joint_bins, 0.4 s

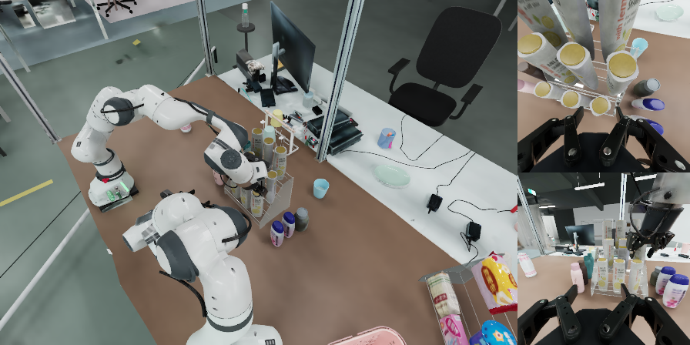R joints 55 22 37 -126 -99 98 143, 238 45 231, 95 21 -23, 21 -98 0, 88. L joints -42 38 -28 -79 44 111 -97, 434 -75 238, 39 12 -91, 29 -96 0, 70. Camera -54 -692 1262, 42 51 -76, 78 -63 0

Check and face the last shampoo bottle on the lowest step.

128 128 128 128 128 128 128 254 129 133 131 126 131 136 126 204
